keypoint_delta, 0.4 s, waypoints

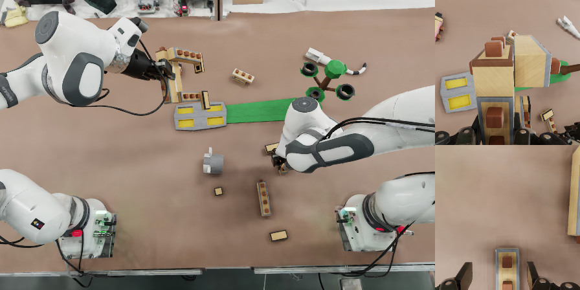R 262 981 279, 7 97 -23, -97 1 -24, 62. L -160 671 471, 50 84 24, 87 -49 -11, 31. Camera 1032, -1 94 35, 100 1 0

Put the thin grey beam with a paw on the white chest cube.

R498530496499500495490497494 L500500500473515504527485497
